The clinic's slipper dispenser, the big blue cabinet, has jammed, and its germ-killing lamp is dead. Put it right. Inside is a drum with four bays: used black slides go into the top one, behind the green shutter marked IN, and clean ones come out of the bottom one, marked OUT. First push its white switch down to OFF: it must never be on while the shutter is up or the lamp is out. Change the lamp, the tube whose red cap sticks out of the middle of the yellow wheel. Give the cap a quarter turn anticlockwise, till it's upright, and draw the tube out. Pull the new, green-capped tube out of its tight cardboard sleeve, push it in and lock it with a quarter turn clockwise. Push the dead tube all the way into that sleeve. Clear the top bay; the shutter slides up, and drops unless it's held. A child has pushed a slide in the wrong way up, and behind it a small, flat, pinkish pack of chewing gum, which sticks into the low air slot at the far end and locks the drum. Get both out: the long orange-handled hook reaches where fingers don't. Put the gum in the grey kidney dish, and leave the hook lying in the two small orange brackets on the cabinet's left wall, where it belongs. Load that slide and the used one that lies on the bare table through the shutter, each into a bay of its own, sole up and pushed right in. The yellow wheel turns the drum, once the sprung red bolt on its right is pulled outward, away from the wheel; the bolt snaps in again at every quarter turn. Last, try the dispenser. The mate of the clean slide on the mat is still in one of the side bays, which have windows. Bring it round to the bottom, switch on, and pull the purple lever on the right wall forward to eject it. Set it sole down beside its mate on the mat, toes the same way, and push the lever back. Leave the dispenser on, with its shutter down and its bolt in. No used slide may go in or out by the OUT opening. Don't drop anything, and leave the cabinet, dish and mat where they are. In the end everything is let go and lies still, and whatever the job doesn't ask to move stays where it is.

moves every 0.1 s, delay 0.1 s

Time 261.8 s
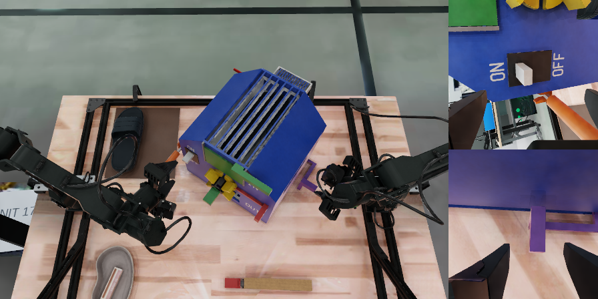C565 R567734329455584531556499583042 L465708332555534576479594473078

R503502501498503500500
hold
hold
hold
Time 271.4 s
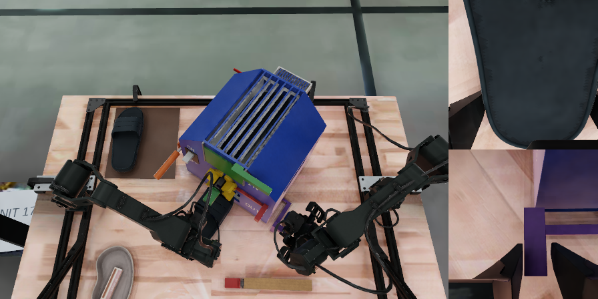C565 R540744301455584530558501582021 L474757294509599514584500447078

R509502513
R507501510
R507501510 L500500501500500500476
R508501511 L499500500500500500476
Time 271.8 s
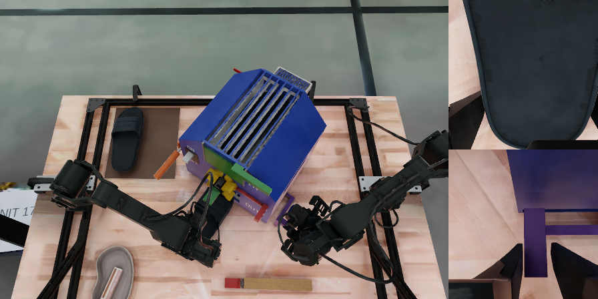C565 R543744305455584530558501582021 L474757294509599514584500446071

R509501512 L500500500500500500485
R507500510 L500500500500500500488
R507501510 L500499501500500500488
R508501511 L500500500500500500488
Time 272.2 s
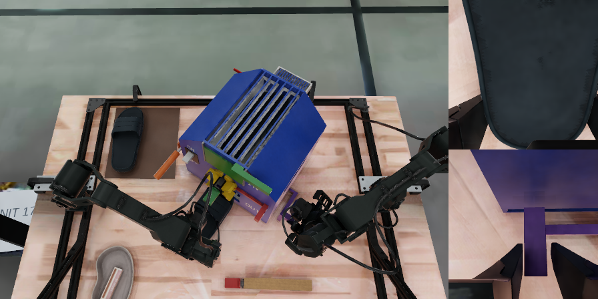C565 R546744309455584530558502582021 L474757294509599514584500446068

R509501513
R507501510
R506501508 L498495497498500501490
R505500508 L497489494496500502490
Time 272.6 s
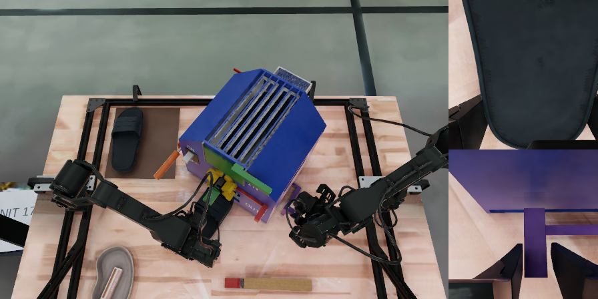C565 R549744313455584530558502582021 L474756294509599513584500446068

R506501508 L497486493495500503490
R506501509 L497486494496500502490
R507501509 L497486494496500502490
R505501508 L495489491497500501490
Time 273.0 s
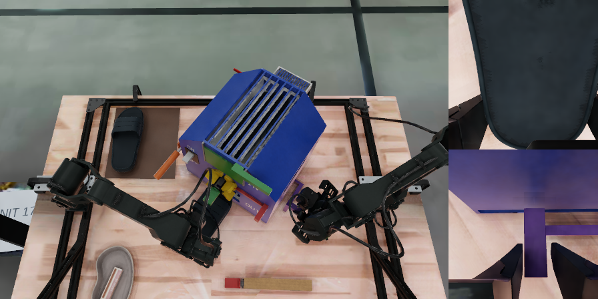C565 R551744317455584530558502582021 L472751291505600507584500446068

R505501506 L494492488
R504501505 L493494488
R504500505 L493494488
R505501506 L493493488
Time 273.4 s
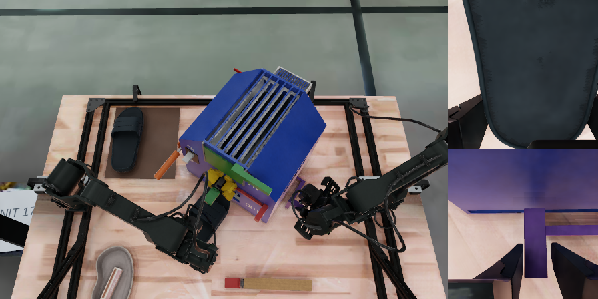C565 R552744319455584530558502582021 L469749286504600506584500446068

R504500505 L493494489
R504501506 L493494488
R504501506 L493494488
R504501506 L492493490500501498490
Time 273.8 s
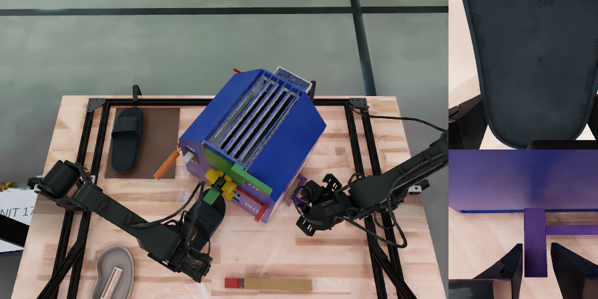C565 R554744321455584530558502582021 L466746282504600506584500446068

R504501505 L491493492500501497490
R505501506 L489493493500501496490
R505501506 L489494492500501496490
R505501506 L489494492500501496490
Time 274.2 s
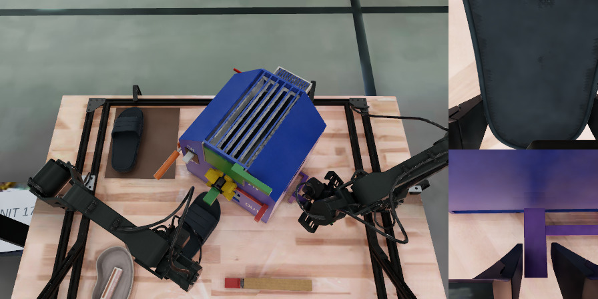C565 R555744323455584530558502582021 L462744279509599506583496445068

R504500506 L489494492500502497490
R504501506 L489494493500502497490
R504501505 L492494494500501497490
R504501505 L491495495500501496490
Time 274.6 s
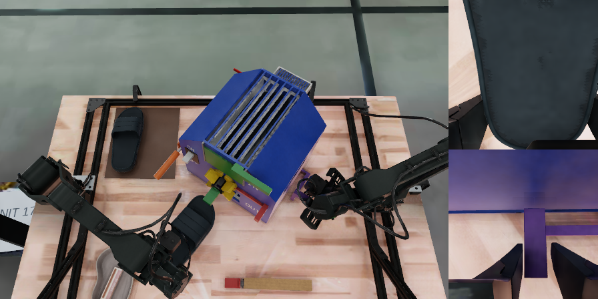C565 R557744325455584530558502582021 L458742276513599506582493443068

R504500505 L490494495500501495490
R504500506 L488494496501502495490
R504501506 L489493495501502495490
R505502506 L488493494500502495490
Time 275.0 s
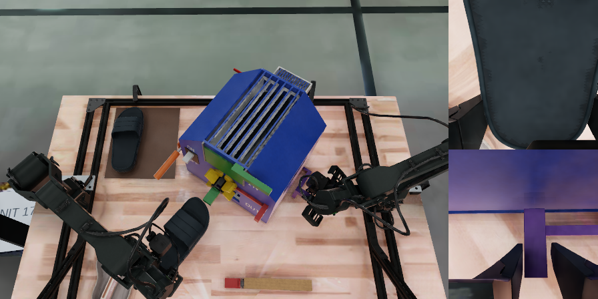C565 R558744327455584530558502582021 L453739274520598506579488440068

R504501505 L488494494500501495490
R504500505 L488494495500501495490
R504500505 L490494495500502495490
R504500506 L490493497500501496490
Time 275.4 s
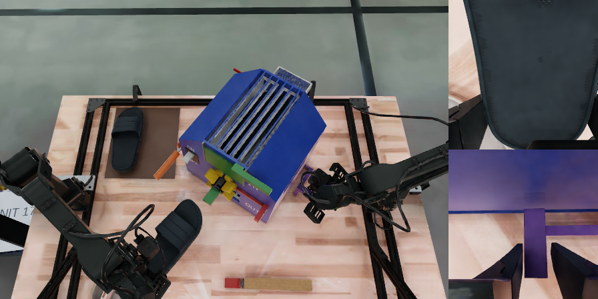C565 R560744329455584530558502582021 L448737272526596506577483439068

R505501507501500499500 L489491498500501495490
R505501507 L489491499500501495490
R505501507 L488492499501501495490
R505501507 L488492499501501495490
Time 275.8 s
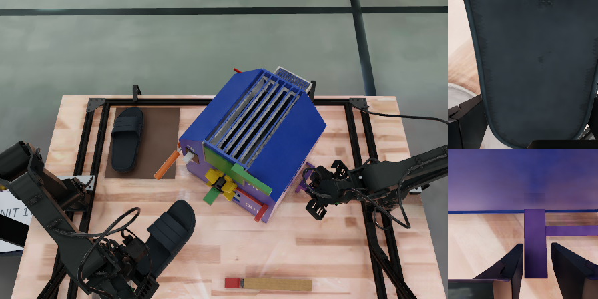C565 R561744332455584530558501582021 L444734271532594506575478437068

R505501507 L488491499500502495490
R504501504 L493494499500501497490
R502500502 L496493504500500498490
L498491509
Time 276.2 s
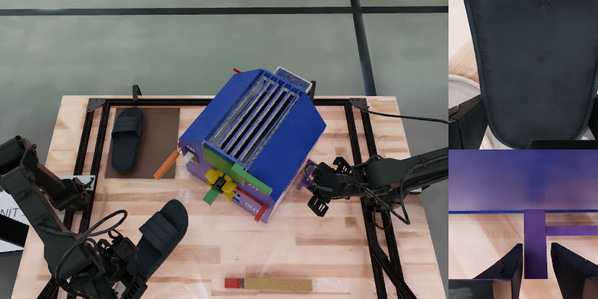C565 R562744333455584530557502582021 L441731271537593506573475436068

L497490511499499498490
L496490511500499498490
L497490512500498498490
L497490511499499498490
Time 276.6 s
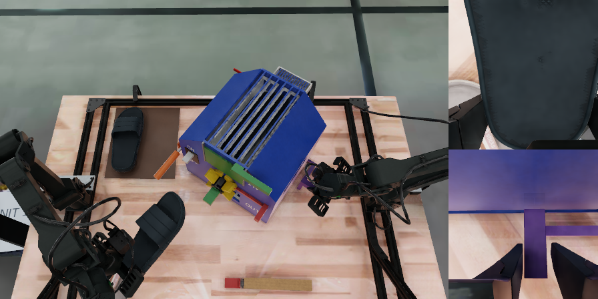C565 R562744333455584530557502582021 L440727275539592506573473437068

L497492509
R500499500500500500519 L498492510500499498490
R501497500500500500519 L498492511
R500495500500500500512 L499492513500499499490
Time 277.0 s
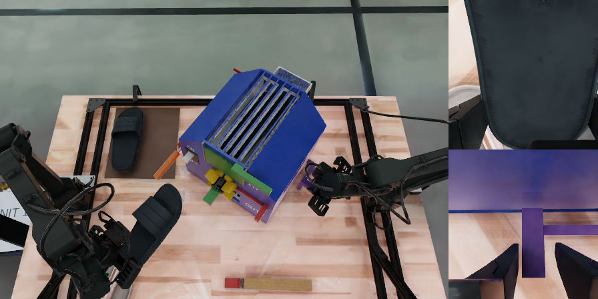C565 R563744334455584530558501582038 L439724280541591506573471439068

R499494499 L500491513
R499495499 L499491512500498499490
R499495499 L499491512
R499495499 L499491512499499499490
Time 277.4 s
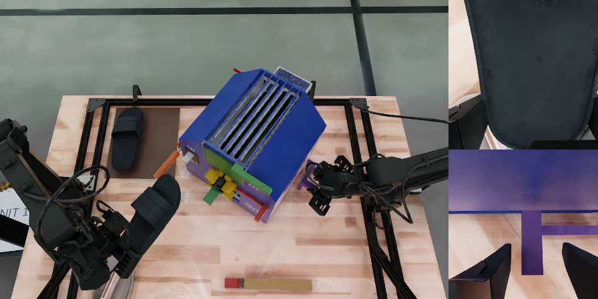C565 R563742334456584530557501582039 L438720284542591507574470440068

R499494499 L500491513
R499494500 L499492512500498499490
R498494500 L499492512
R499495499 L499491512500499499490
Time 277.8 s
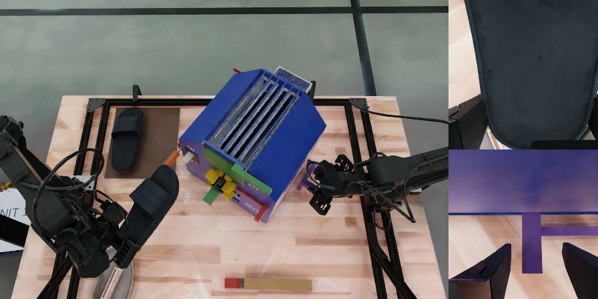C565 R563740334456584531558501582039 L438717289542590507575470442068

R499495499 L500491513499498499490
R499494499 L499491513
R499494499 L499491512499499499490
R499494499 L499491512
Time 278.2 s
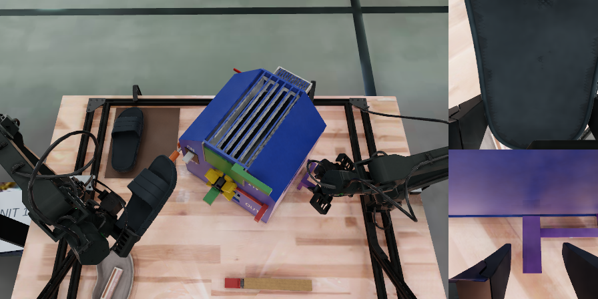C565 R563738334456584530558501582039 L438713294543590507576468443068

R499494499 L499492512500498499490
R499494499 L499492512
R499495499 L499491512499498499490
R499494500 L500491512
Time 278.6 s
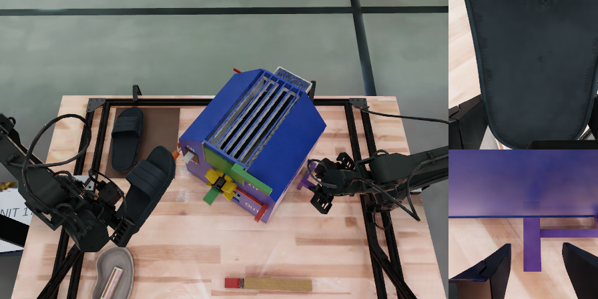C565 R563736333456584530557501582039 L438710299544590508577467445068

R499494499 L499491512
R499495499 L499491513500499499490
R499494499 L499491512
R499494499 L499491512500498498490
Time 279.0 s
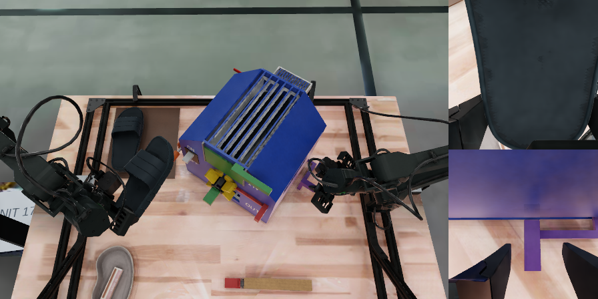C565 R563734333456584530557501582039 L437707304545589508577466446068

R498494499 L499491512
R499495499 L499491512
R499495499 L499491512500499499490
R499495500 L499491512
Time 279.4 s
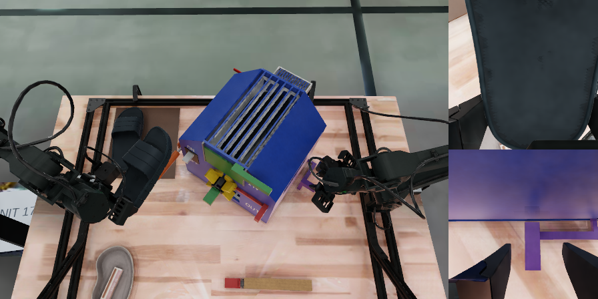C565 R563732333456584530557501582039 L437704309546589508578465448068

R499494500 L499491512499498499490
R499495500 L499491513
R499495499 L499491512
R499494499 L499491512500499499490
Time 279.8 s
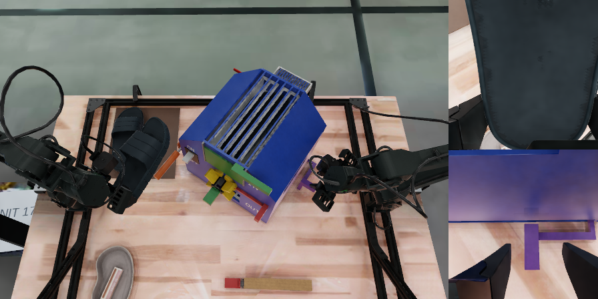C565 R562730333455584531558501582039 L437700314546588508579464450068

R499495499 L499491512500499498490
R499497499 L499494507
R499497499 L500495506
R499496499 L500494507500499500490
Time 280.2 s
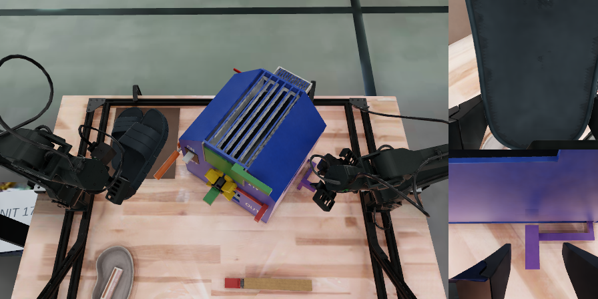C565 R562729333455584530557501582039 L436698317547588509579463451068

R499496499 L499493509
R500497499 L499494508500499499490
R499497499 L500495507
R499497500 L500494506
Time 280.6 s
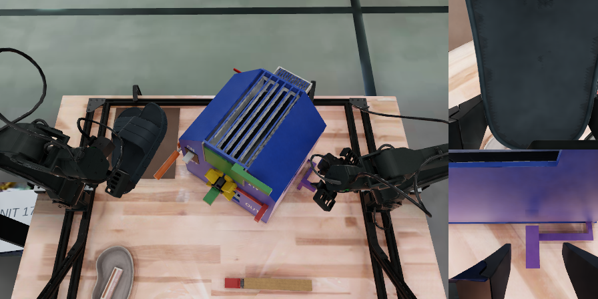C565 R563728333456584530557501582039 L436696320547588509579463452068

R499497500 L500495505500499499490
R499497500 L500496505
R499497499 L499496504
R499498499 L499496505
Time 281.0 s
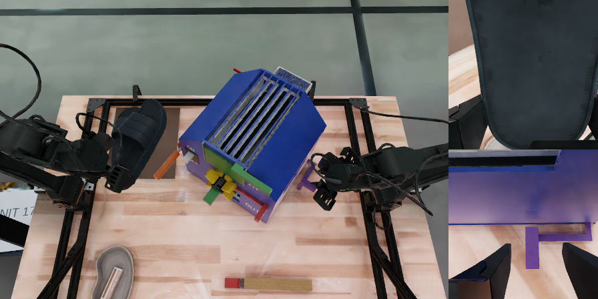C565 R562727333455584531558501582039 L436694323547587510580462453068

R499498499 L500497504
R499498499 L500497504
R499497499 L499497503500499500490
R499498499 L499497503
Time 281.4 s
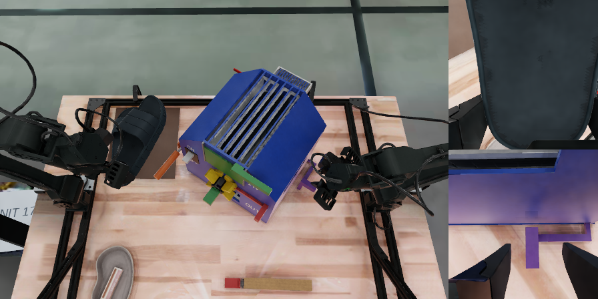C565 R562726333455584530557501582039 L436693324548587510580462453068

R499498499 L500497504
R499498499 L500497504
R499498499 L500497504499500499490
R499498500 L500497504
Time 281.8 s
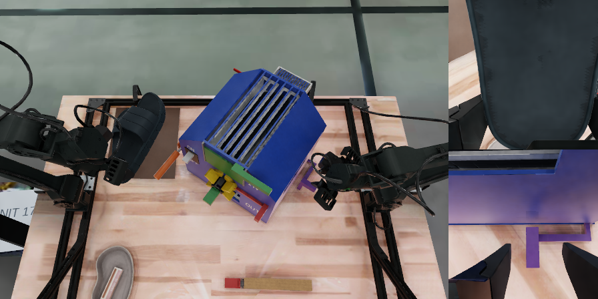C565 R562726333455584530557501582039 L436692325547587510580462454068

R499498500 L500497504
R499498499 L500497502
R499498499
hold
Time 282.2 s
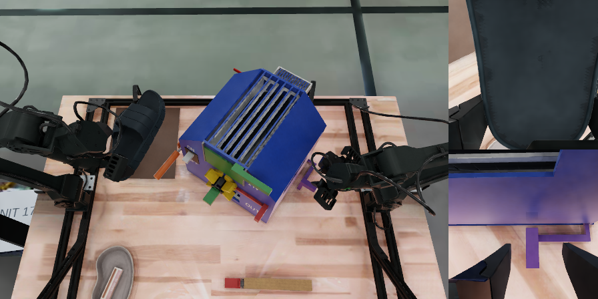C565 R562725333455584530557501582039 L436691326548587509580461454068

hold
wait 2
L504511508502497504490
L510540529506490513490
L508573552509482525490
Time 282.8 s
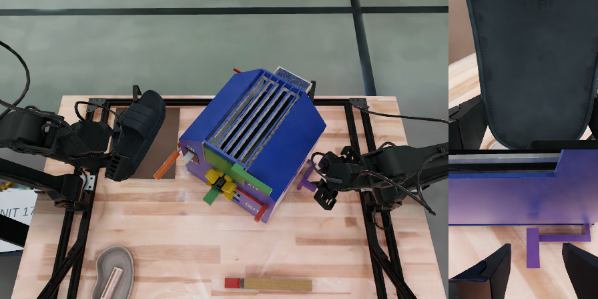C565 R562725333455584530557501582039 L437696330543589514584466458068

L492592563508480532490
L475587557504482530490
L473558537501488520490
L486524514500495509490
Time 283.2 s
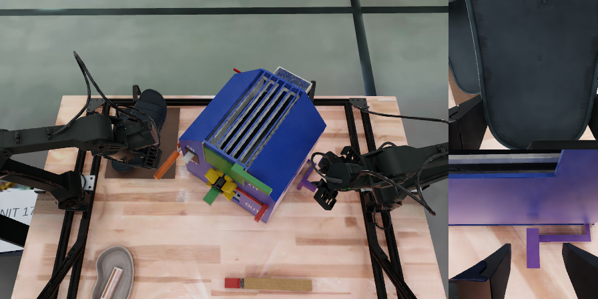C565 R562725333455584530557501582039 L431729352500596526597506478068

L497504503
hold
hold
hold
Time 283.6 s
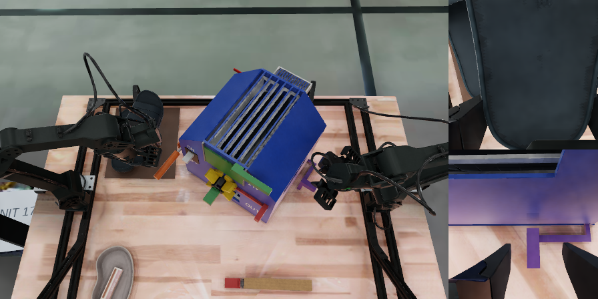C565 R562725333455584530557501582039 L430730352498596526597508479068

L501505503497502497490
L502510506494503495490
L502512509493504494490
L503508505495503495490
L501508506495503496490
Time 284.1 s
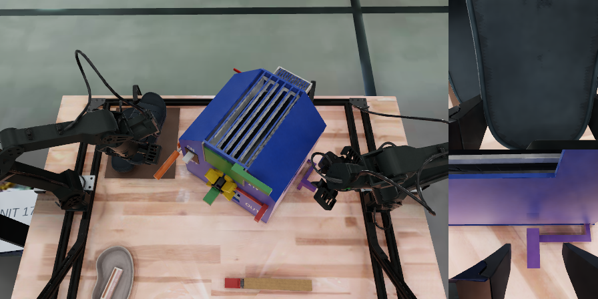C565 R562725333455584530557501582039 L431734355505598519597499475068

L502510506493503494490
L502512508492503494490
L502509506495503495490
L502510504497501498490
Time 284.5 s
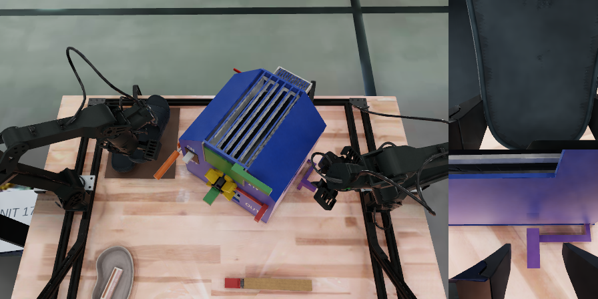C565 R562725333455584530557501582039 L432738357513599509595490472068

L503512503497500499490
L504514502496500499490
L503510502
L503511501
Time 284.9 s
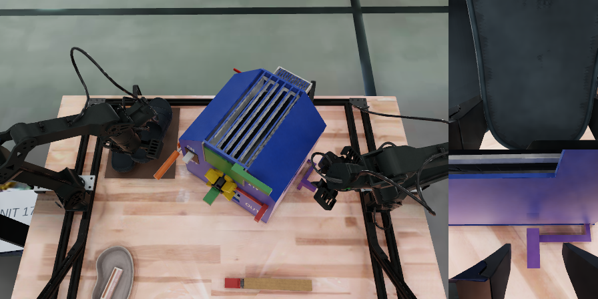C565 R562725333455584530557501582039 L433742358515599505595487473068

L503513500499499500490
L504515500499498501490
L503512501
L503512500499498501490
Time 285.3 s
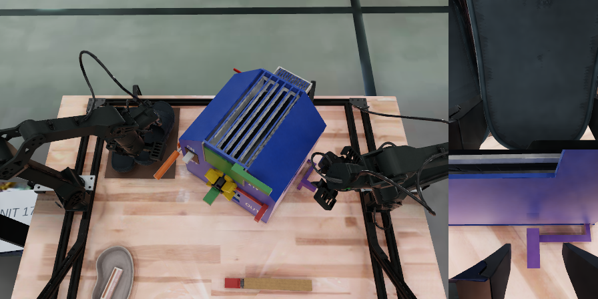C565 R562725333455584530557501582040 L435747359514599505596488475068

L504513501499497501490
L505514500499497501490
L503509501
L504508498499494506490
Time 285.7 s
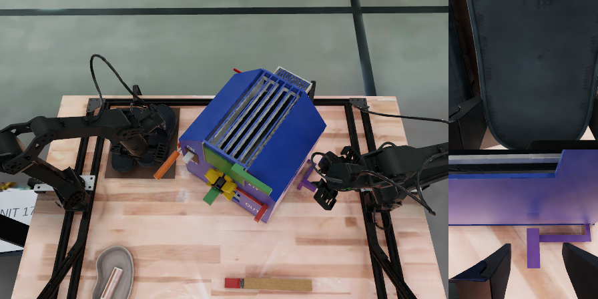C565 R562725333455584530557501582040 L436752359512599504597489478068

L506509496500490510490
L505507497500493507514
L501503499500497502512
L499501500499500500510
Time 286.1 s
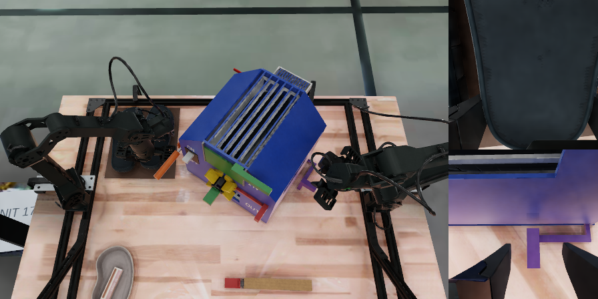C565 R562725333455584530557501582040 L437754358502600505599498487077

hold
hold
hold
hold
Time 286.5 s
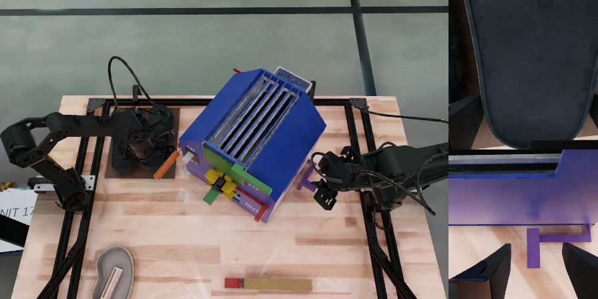C565 R562725333455584530557501582040 L437754358503600505599498487078

L501499501496495497500
L502497504492491493500
L495480506494492494500
L486464506498496497500
L482458500
